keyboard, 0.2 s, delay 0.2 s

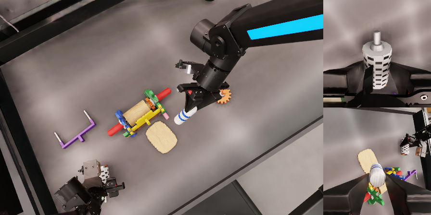R 77 549 105, -37 74 -56, -81 -55 -19, 27. L -206 742 -114, -6 97 25, -98 0 -20, 46. Camera 767, -1 98 19, 100 1 0

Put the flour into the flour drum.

R> a12 r8 s10 x27 L> d1 r9 s1 x46
